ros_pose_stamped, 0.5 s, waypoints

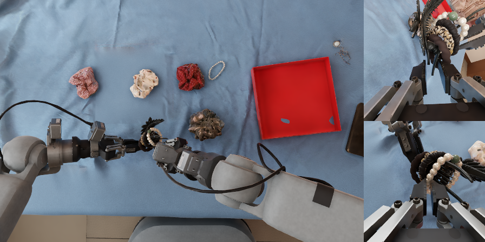R 428 104 130, 21 62 -76, 95 -32 0, 9. L 427 149 104, 5 -90 -44, -47 -41 78, 17. Camera 459 -1 855, 5 4 -100, 1 -100 -4
right_pose: {position: {x: 0.4277, y: 0.1037, z: 0.1302}, orientation: {x: -0.763, y: -0.546, z: -0.282, w: 0.202}}
right_gripper: {position: 0.0091}
left_pose: {position: {x: 0.4270, y: 0.1492, z: 0.1037}, orientation: {x: 0.827, y: -0.192, z: 0.146, w: 0.508}}
left_gripper: {position: 0.0167}

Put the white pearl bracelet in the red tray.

right_pose: {position: {x: 0.4269, y: 0.0919, z: 0.1518}, orientation: {x: -0.763, y: -0.546, z: -0.281, w: 0.203}}
right_gripper: {position: 0.0000}
left_pose: {position: {x: 0.4271, y: 0.1493, z: 0.1038}, orientation: {x: 0.827, y: -0.192, z: 0.146, w: 0.507}}
left_gripper: {position: 0.0000}
